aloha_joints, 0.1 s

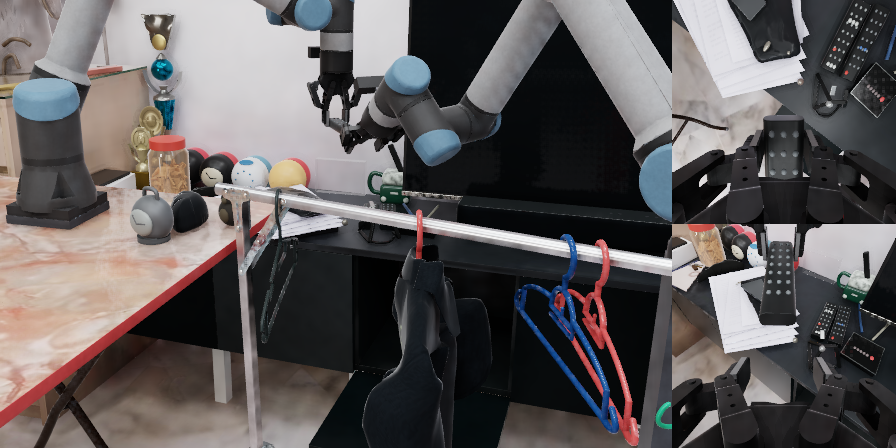R joints -119 -50 108 -196 -110 17, 306 54 840, 64 45 -62, 57 -82 0, 57. L joints -237 -65 95 -119 -90 -91, 448 157 868, -1 1 -100, 56 -83 -1, 34. Camera -1286 -336 1213, 91 26 -32, 27 -96 0
[-4.133, -1.140, 1.653, -2.073, -1.571, -1.583, 0.40, -2.075, -0.875, 1.883, -3.422, -1.924, 0.297, 0.68]

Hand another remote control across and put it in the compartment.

[-4.156, -1.176, 1.677, -2.069, -1.566, -1.627, 0.00, -2.068, -0.885, 1.853, -3.390, -1.928, 0.304, 0.68]
